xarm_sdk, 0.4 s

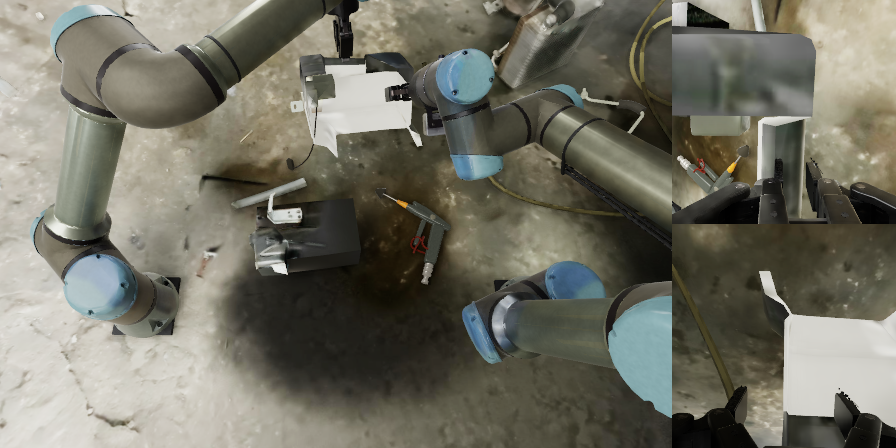R 423 -159 255, 57 10 -81, -17 99 0, 72. L 517 -14 233, -46 -7 -88, 87 14 -47, 21. Camera -169 -2 976, 37 0 -93, 1 -100 0
right.set_servo_cartesian([423.1, -159.3, 255.3, -179.9, 35.6, -170.1])
right.set_gripper_position(701)
left.set_servo_cartesian([517.3, -14.4, 233.0, -152.0, -0.2, 99.3])
left.set_gripper_position(207)

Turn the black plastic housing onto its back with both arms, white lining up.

right.set_servo_cartesian([431.9, -158.3, 241.0, -179.9, 36.0, -170.2])
right.set_gripper_position(544)
left.set_servo_cartesian([517.1, -14.2, 232.8, -152.1, -0.2, 99.3])
left.set_gripper_position(1)
